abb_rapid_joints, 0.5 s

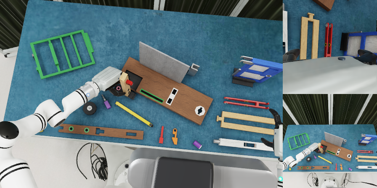R joints 4 -65 2 -92 -88 88 -3, 335 -416 195, 51 30 -81, 84 2 54, 103, tips -7 43 132, -7 162 139, -15 90 84, -33 89 79, -52 94 76. L joints -48 -87 -9 -69 95 34 -40, 435 100 89, -27 -66 -70, 93 -36 -1, 28, tips -7 68 135, -5 119 142, 6 84 87, 23 85 82, 42 91 79. Camera 202 15 1118, 21 2 -98, 10 -99 0
T_ROB_R: MoveAbsJ [3.6,-64.7,2.1,-92.4,-88.4,87.9,-3.4], vmax, fine, tool0;
T_ROB_R: g_MoveTo 102.9;
T_ROB_R: Set_thumb [-6.7,43.0,132.4];
T_ROB_R: Set_index [-7.5,161.8,138.6];
T_ROB_R: Set_middle [-14.6,89.6,84.1];
T_ROB_R: Set_ring [-32.6,89.0,79.3];
T_ROB_R: Set_little [-51.7,94.3,76.4];
T_ROB_L: MoveAbsJ [-48.2,-86.6,-9.5,-69.1,95.0,33.7,-40.3], vmax, fine, tool0;
T_ROB_L: g_MoveTo 27.7;
T_ROB_L: Set_thumb [-7.0,67.9,135.0];
T_ROB_L: Set_index [-5.1,118.6,141.9];
T_ROB_L: Set_middle [5.5,83.8,86.6];
T_ROB_L: Set_ring [23.4,85.1,81.9];
T_ROB_L: Set_little [41.8,91.1,78.9];

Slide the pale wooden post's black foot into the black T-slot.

T_ROB_R: g_MoveTo 102.4;
T_ROB_L: MoveAbsJ [-49.0,-86.6,-9.2,-68.7,95.4,33.8,-40.9], vmax, fine, tool0;
T_ROB_L: g_MoveTo 0.0;
T_ROB_L: Set_thumb [-7.0,67.7,135.1];
T_ROB_L: Set_index [-5.1,118.5,141.9];
